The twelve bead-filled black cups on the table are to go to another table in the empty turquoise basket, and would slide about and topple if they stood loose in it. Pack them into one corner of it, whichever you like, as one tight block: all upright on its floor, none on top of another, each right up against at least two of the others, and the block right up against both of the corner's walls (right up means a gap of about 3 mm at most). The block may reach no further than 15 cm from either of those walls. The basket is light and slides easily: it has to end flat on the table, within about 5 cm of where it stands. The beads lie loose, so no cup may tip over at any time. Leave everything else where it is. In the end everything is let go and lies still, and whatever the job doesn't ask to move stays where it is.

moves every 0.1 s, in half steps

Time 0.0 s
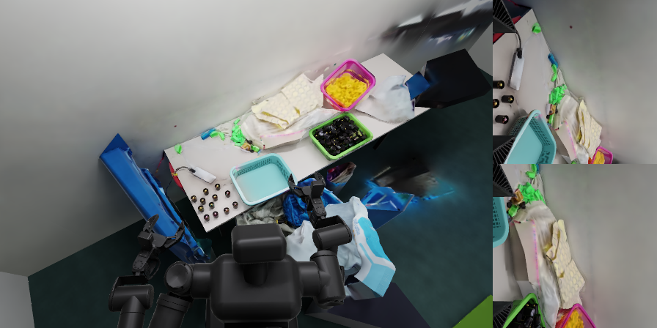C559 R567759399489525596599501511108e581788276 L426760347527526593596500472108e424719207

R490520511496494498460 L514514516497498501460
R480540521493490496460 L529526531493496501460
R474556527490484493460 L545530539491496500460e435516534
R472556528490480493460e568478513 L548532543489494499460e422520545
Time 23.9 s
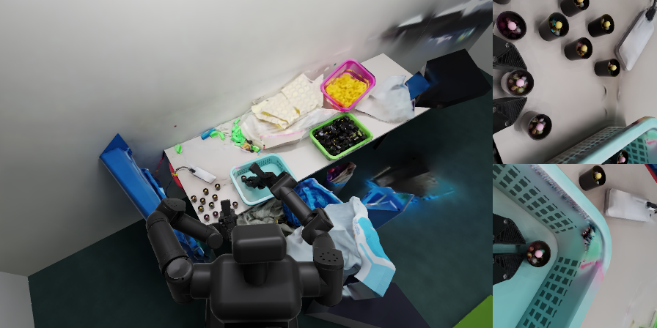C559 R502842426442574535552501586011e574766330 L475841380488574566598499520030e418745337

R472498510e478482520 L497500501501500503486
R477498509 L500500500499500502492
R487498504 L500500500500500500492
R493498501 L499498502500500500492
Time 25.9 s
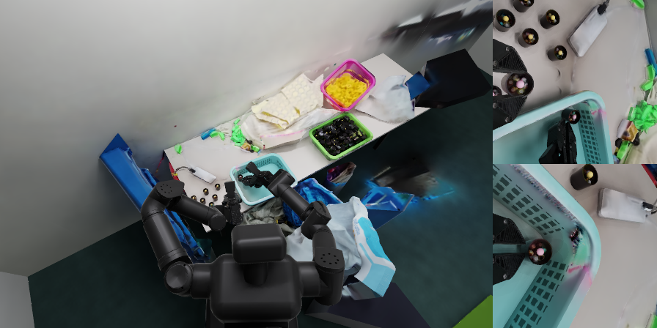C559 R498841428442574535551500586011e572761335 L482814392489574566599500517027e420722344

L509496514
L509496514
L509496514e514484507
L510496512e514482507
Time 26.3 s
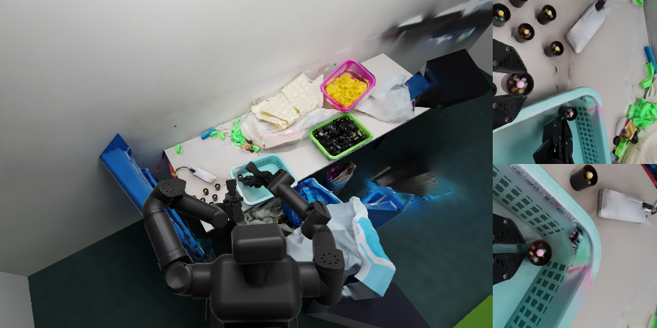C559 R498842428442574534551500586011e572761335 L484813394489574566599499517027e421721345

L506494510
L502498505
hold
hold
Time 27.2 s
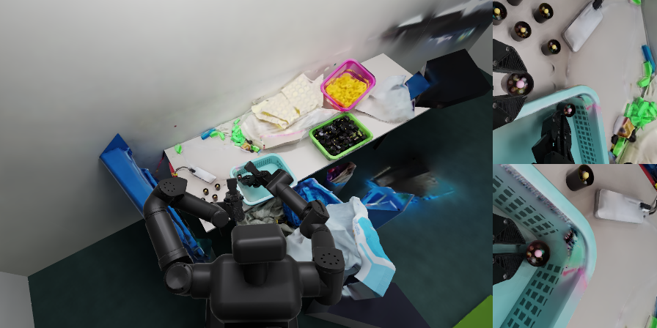C559 R496841428442574535552500586011e570761335 L484813395489574566599500517027e423720346

R492500503 L511500517500502500490
R493500501 L523500537e526488511
R496500500 L531496552e534490513
L534494556
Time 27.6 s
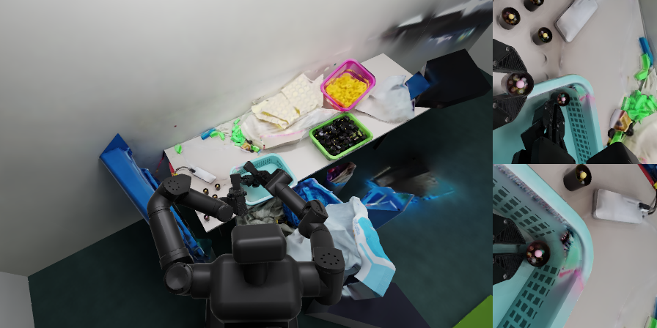C559 R495841429442574535552500586011e570760335 L489813403490574566599500516027e428719348

R518490496 L534494556500502500490
R538480493e555492499 L535498554
R557482494e565492496 L533498558
R566490499 L534500556502502501490
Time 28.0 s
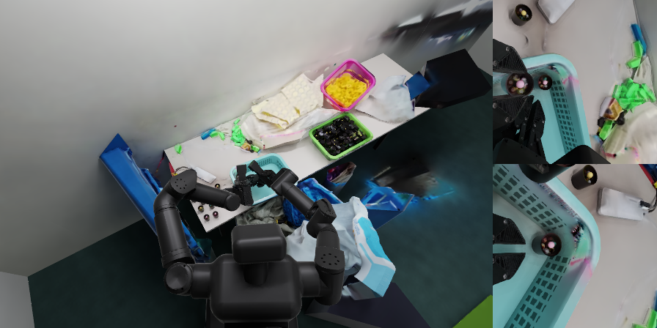C559 R501839428442574535552500586011e577760335 L495812413490575566599500514027e434719350

R564496499500504500500 L533508553
R564500499 L533512553e532528503
R564500499500506500500 L530522550e533538502
R564500502 L528532546499500497490
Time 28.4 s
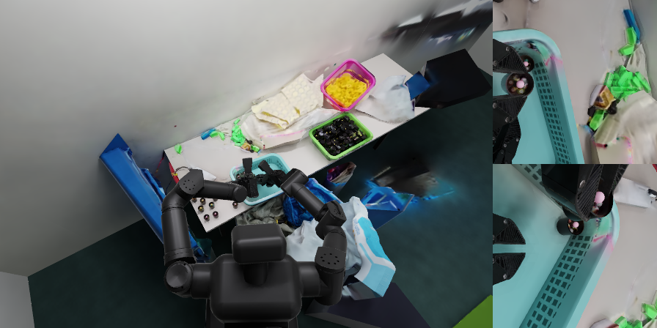C559 R515838428443574537554500584011e587759333 L502814424491574567599500513027e441723351

R558500501500504500500 L523540534
R550500499 L512540524
R537500499499502502500 L510538516
R521500499 L503524506e505534494
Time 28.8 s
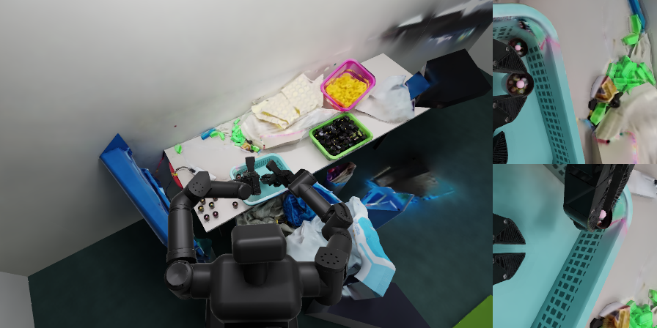C559 R525838429444574538556499583011e593759330 L506822430492574567599499512027e448729351

R516500499 L499522502e497534492
R519500499 L497524501
R521502499498502499500 L497524501
R516502499 L502518501
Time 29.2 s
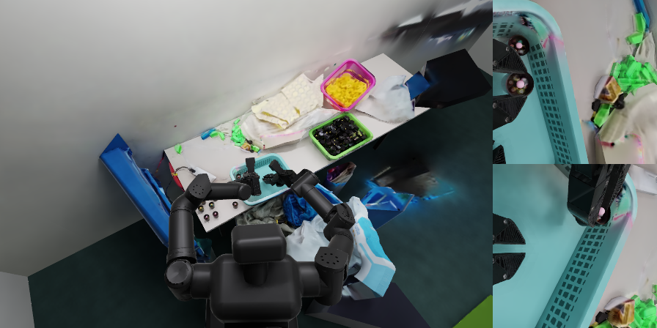C559 R529838429445574538556500583011e595758330 L506825430492574566599499513027e448734350

R512500499 L500518500
R513498500 L498516499e497526492
R513498500 L498516499e496528491
R513500500 L496518498
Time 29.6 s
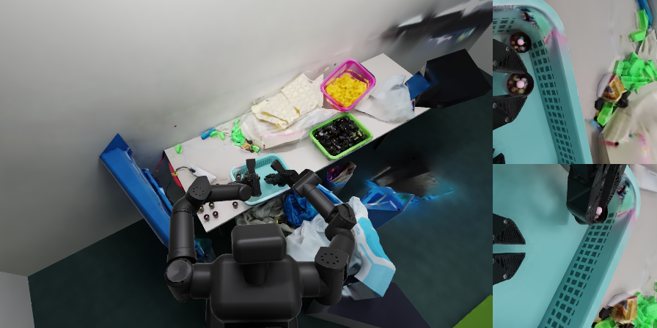C559 R532838429445574538556500583011e596758329 L506828431492574566599499513027e449737349

R507500499 L497512501
R503500499 L500506500
R501500498
hold
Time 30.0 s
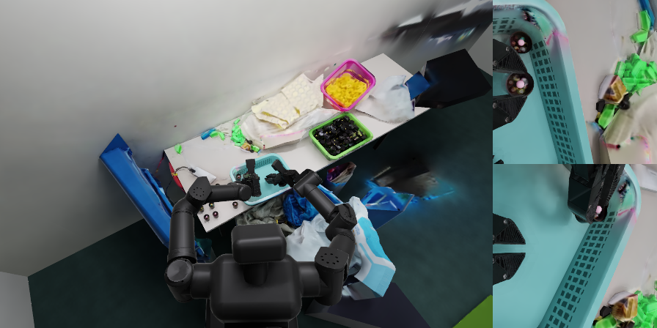C559 R532838429445574538557500583011e596758329 L506829431492575566599499513027e449739349

hold
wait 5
L500520500
L503540499
L500546496
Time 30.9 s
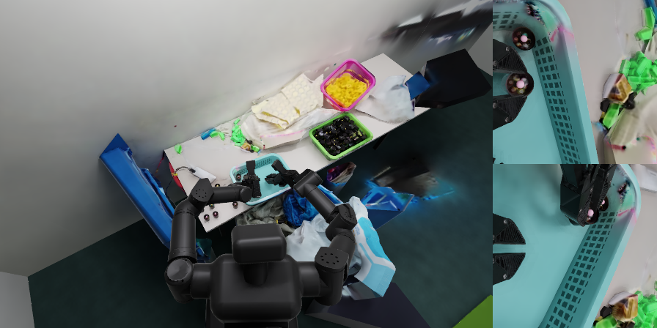C559 R532838429445574538557500583011e596758329 L507832431492574566599499513027e451741348

L499540497
L497528501
L498522499e502530488
L498512499501502503514e497526489
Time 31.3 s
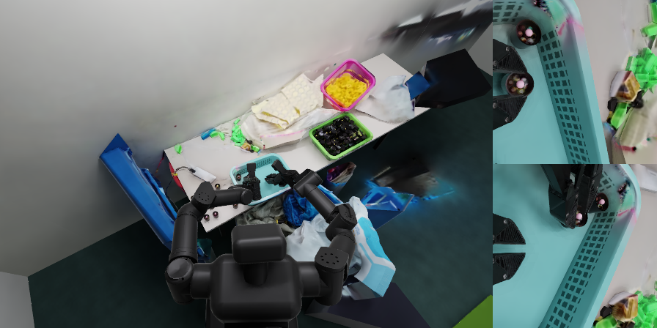C559 R532838429445574538557500583011e596758329 L507839431492574567599500512028e453746346

L495510497498498499512
L496500498500498500509
L496496498
L497470492
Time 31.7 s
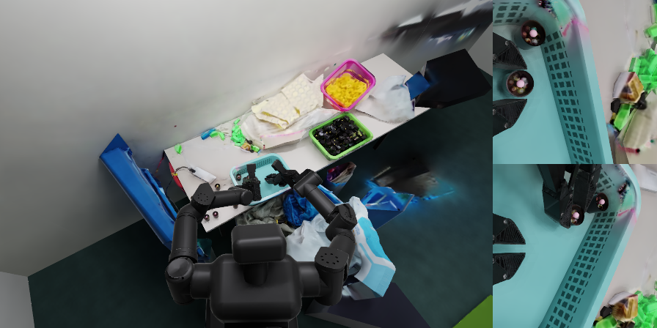C559 R532838429445574538557500583011e596758329 L507838429492574566599500512037e452746345

L497444492
L501426498
L501422498499496497500e465476507
L498434499e471484503
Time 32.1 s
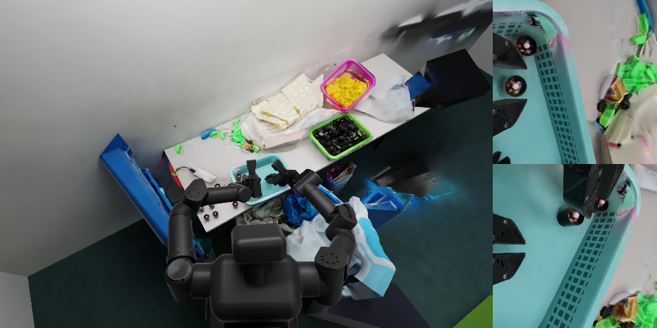C559 R532838429445574538557500583011e596758329 L507825428491575566599500514037e445741347

L488446485497492496500
L473454466496488498500
L461464457497486496500
L460476452496484495500
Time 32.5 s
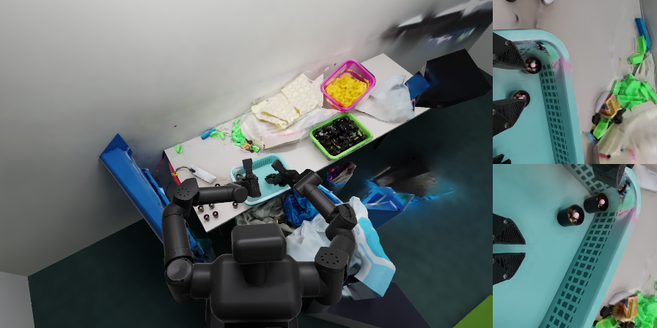C559 R532838429445574538557500583011e596758329 L500817422486576563597499523037e437739347

L455488447495482497500
L457494444495482497500
L455500443493482496500
L457500444493480496500
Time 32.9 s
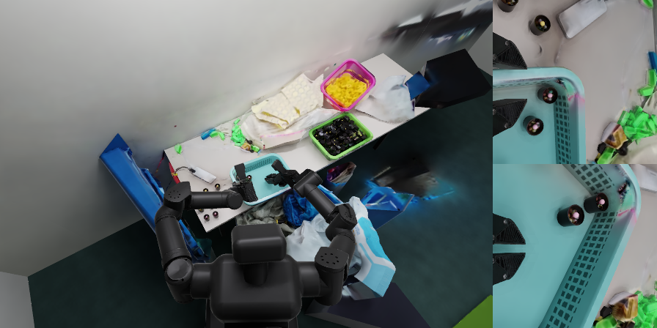C559 R532838429445574538557500583011e596758329 L491816411479579558593498536037e429740344

L455500445495478497500e473488495
L457502444493480496500e477482497
L452500445494480499500
L451500447495478497500
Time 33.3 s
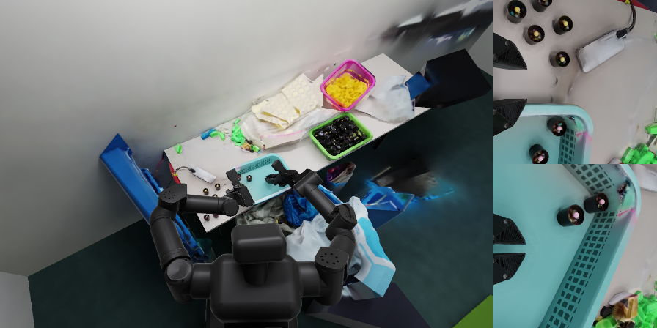C559 R532838429445574538557500583011e596758329 L482815400472581551586498550037e424738343

R477502492 L453504444493480496500
R454504485 L454504442493480496500e483468502
R431506480 L454504442494480499500e490456511
R427508480 L453500448496482500500
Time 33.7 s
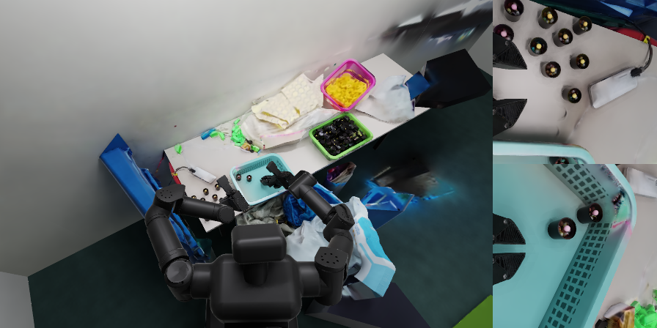C559 R524839426445574538557500582011e593759329 L473816388468584543578498563037e421734343

R428514491 L454508446494484499500
R428518503 L452514445494484499500
R461514506 L470510466497492501500
R486502506 L475516474497494501500
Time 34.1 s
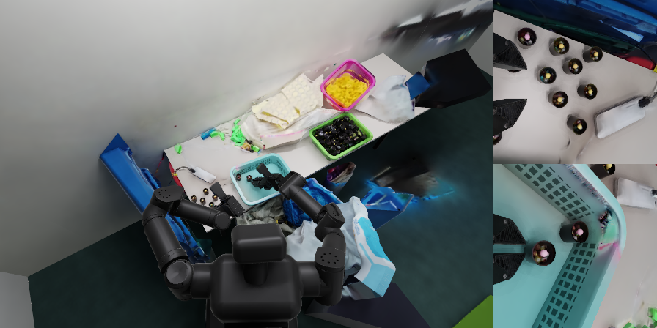C559 R513841426444574537556501583011e586761331 L466818380465586538572499569037e418732342

R503500506 L475522474498492499500e504486505
R503498504 L474528468496492498500e509484509
R501498503 L484510483
L489514492
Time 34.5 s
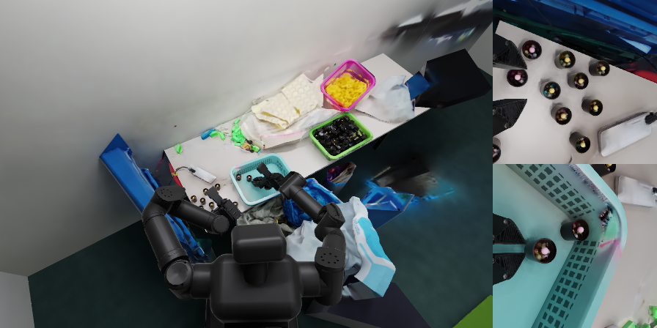C559 R513841426445574538557500582011e586761331 L462822376465587535569499572037e419730343

L494520495499498502500
L492522494e521492511
L495518493e524486515
L495508497
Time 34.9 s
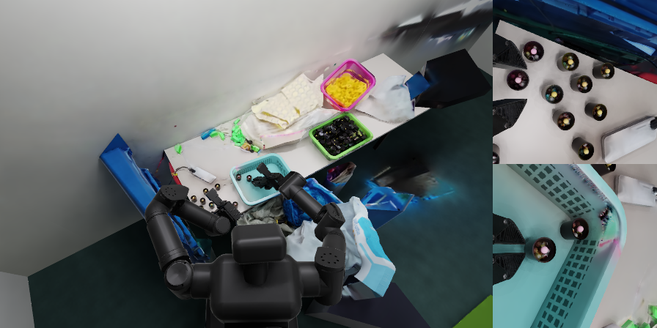C559 R513841426445574538557500582011e586761331 L461826375464587535569500573037e422730344

L495510497
L496512495
L496514495500498500500e512496506
L496512495e516492508
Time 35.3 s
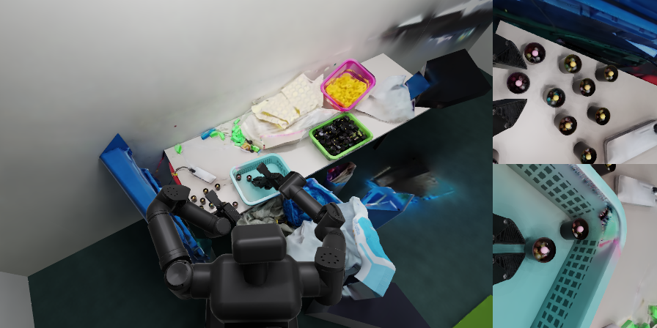C559 R513841426445574538557500582011e586761331 L461828374464587534568500573037e423730344

hold
hold
hold
hold
R498500504500502500500 L500516500
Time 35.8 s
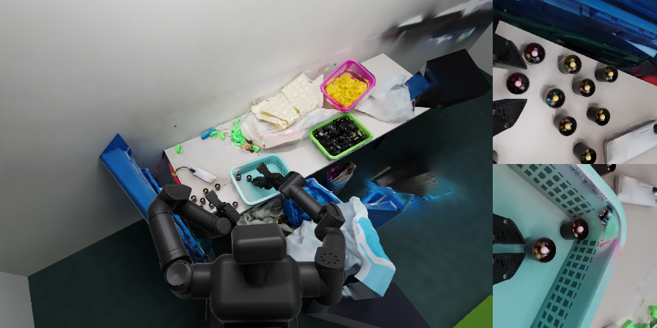C559 R513841426445574538557500582011e586761331 L461829374464586535568499573037e424730345

R497500505 L501534498
R492500507 L500542496
R494500508 L498540495
R483498511 L497534496
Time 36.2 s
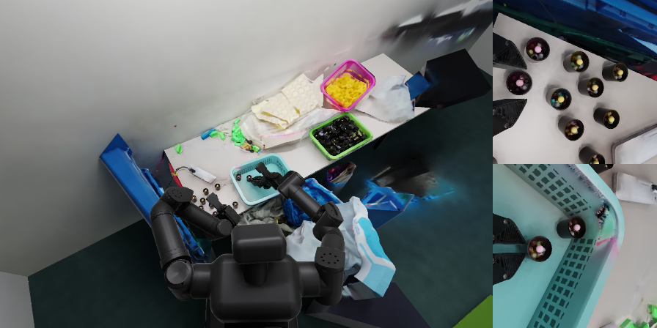C559 R512841428445574538557500582011e583761332 L461836374464586535568499573037e425735344

R476498515 L499528497
R471498516 L501522498
R473500517 L501518498
R475500514 L501510498498498499482
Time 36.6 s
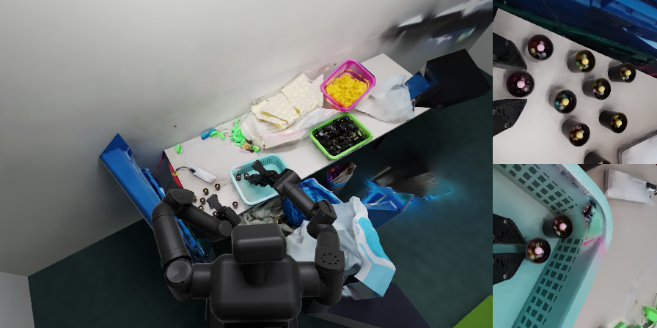C559 R506841431445574538557500582011e577760335 L461840374463586535568500573035e426737344

R476500512 L500504500498498499482
R480500512 L501502503500500500486
R483500511 L498502499500500500493
R486500509 L498500499500500500493
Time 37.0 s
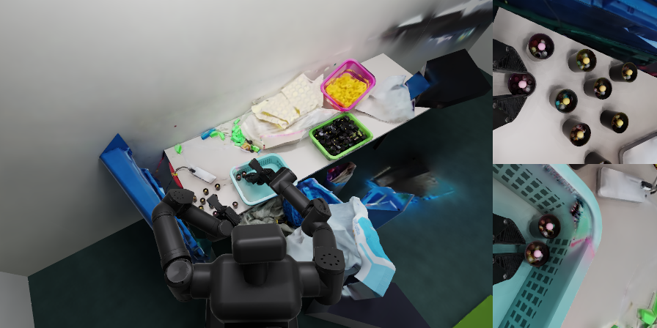C559 R503841433445574538557500582011e572759337 L461840374464587534568500573027e426737344

R487500507 L498500499500500500493
R491500504 L498476499
R494500503 L498450499
L504430509
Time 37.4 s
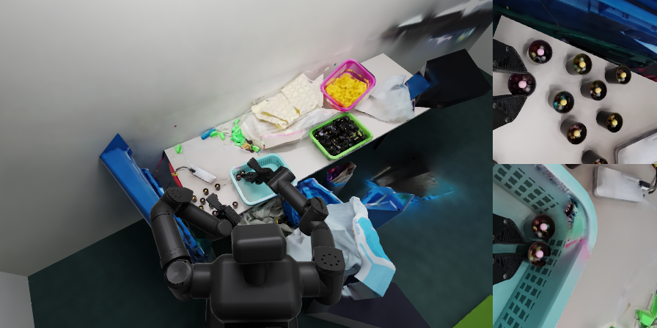C559 R501841434445574538557500582011e570758337 L461834373463587534568500573027e425734345

L507424513
L509434514
R517490493 L518438521502506501490
R534482486e561494496 L526438527500510500490e510438512
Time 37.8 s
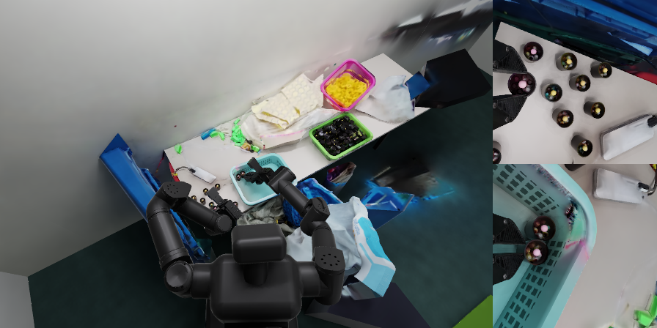C559 R502839433445574538557500582011e572758337 L463822375464587534570501572027e424724346

R535486489e554494497 L523454525501508498490e511448510
R547494488499490497500 L530460534503510499490
R552492487499484497500 L537466537502512501490
R574498492498482495500 L547466552503514499490
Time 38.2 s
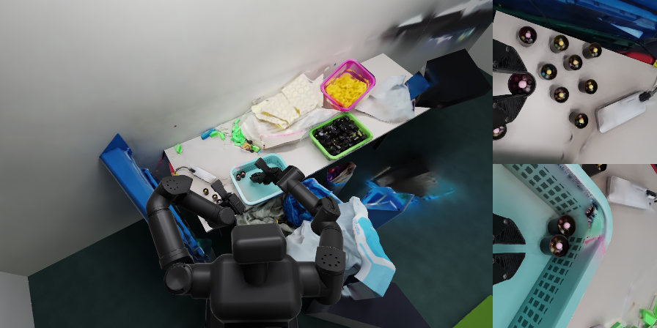C559 R512838430443575533550501586011e582756337 L469815382467587537575501566027e427717348

R568500491498478495500 L547476552501516498490
R572502492499478493500 L549486553503516499490
R576502492499478493500 L549492553503516499490e529488509
R575502494498484495500 L552494552500518500490
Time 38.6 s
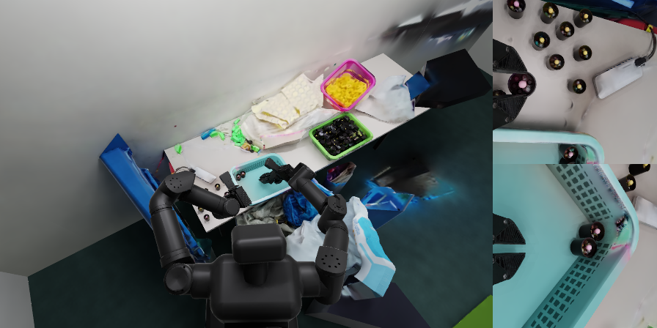C559 R525838428441577522535500594011e588753337 L479813392472587541583500556027e431715349

R575502494497490496500 L551492554502518501490
R545502496 L551494554503516499490
R520502501 L549496553501516498490e518512505
L549496553500516500490e516518504
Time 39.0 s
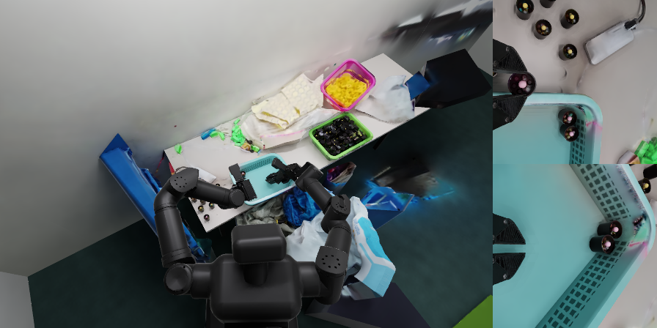C559 R533838427441578520533500595011e590752336 L489813402477587544589500545027e436715351

L548500550500516500490
L551504549501516498490
L548506550501516498490
L547516547500514500490
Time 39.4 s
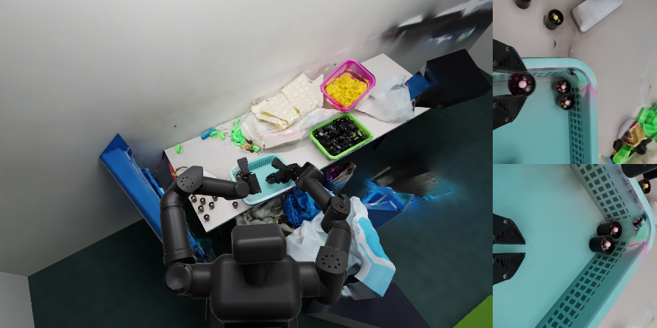C559 R533838427441578520532500595011e590752336 L498814411483587547594500535027e441717352

L546524546500512500490e537540503
L527516526500506500490e516538499
L517526516500502500490
L521532516500506500490
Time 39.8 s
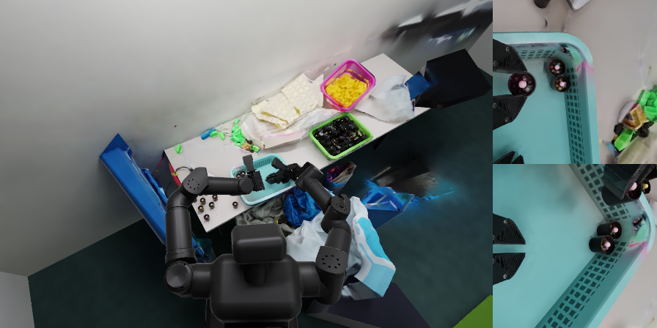C559 R533838427441578520532500595011e590752337 L505819418486587548596500529027e447723352

L520532517500506500490
L508518511e506528497
L503516506e498532495
L504522502
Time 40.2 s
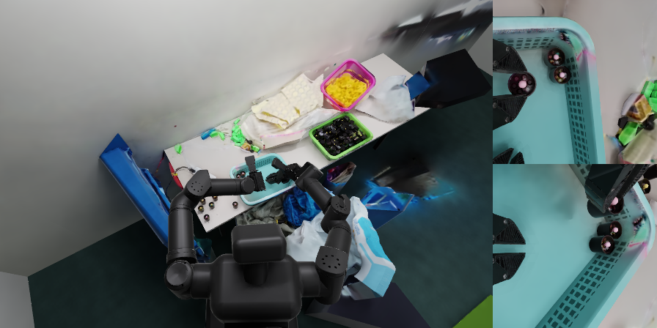C559 R533838427441578520532500595011e590752337 L506824420486586548596500527027e449728351

L502522501
L506516501
L504514502
L504512502e498524495
